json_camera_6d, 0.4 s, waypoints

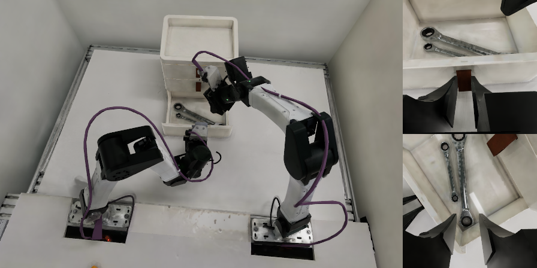R 50 -103 917, -56 3 83, 55 -74 40, 35. L -17 -2 944, 7 -79 61, 100 8 -1, 18. Camera 896, 2 -46 -89
{"right": {"position": [0.050, -0.103, 0.917], "rotation": [-0.623, -0.677, -0.393, 0.549, -0.736, 0.396], "gripper": 0.035}, "left": {"position": [-0.017, -0.002, 0.944], "rotation": [0.040, -0.612, -0.790, 0.997, 0.082, -0.013], "gripper": 0.018}}

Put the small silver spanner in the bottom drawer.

{"right": {"position": [0.169, -0.103, 0.882], "rotation": [-0.476, -0.772, -0.421, 0.710, -0.620, 0.333], "gripper": 0.063}, "left": {"position": [-0.016, -0.048, 0.967], "rotation": [0.038, -0.613, -0.789, 0.997, 0.074, -0.009], "gripper": 0.000}}
